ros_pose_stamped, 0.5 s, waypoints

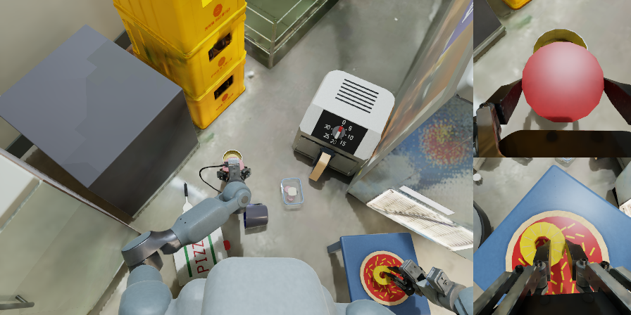R 136 -458 304, 32 35 -88, 73 -68 0, 19. L 552 66 136, 63 7 -78, 11 -99 0, 92. Camera 74 31 1449, 37 2 -93, 2 -100 -1
right_pose: {position: {x: 0.1359, y: -0.4579, z: 0.3038}, orientation: {x: -0.890, y: -0.387, z: -0.222, w: 0.098}}
right_gripper: {position: 0.0194}
left_pose: {position: {x: 0.5515, y: 0.0658, z: 0.1359}, orientation: {x: -0.941, y: -0.054, z: -0.334, w: 0.019}}
left_gripper: {position: 0.0925}

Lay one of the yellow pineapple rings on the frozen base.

right_pose: {position: {x: 0.1301, y: -0.4681, z: 0.2938}, orientation: {x: -0.891, y: -0.386, z: -0.220, w: 0.098}}
right_gripper: {position: 0.0168}
left_pose: {position: {x: 0.5575, y: 0.0679, z: 0.1339}, orientation: {x: -0.941, y: -0.053, z: -0.334, w: 0.019}}
left_gripper: {position: 0.0823}
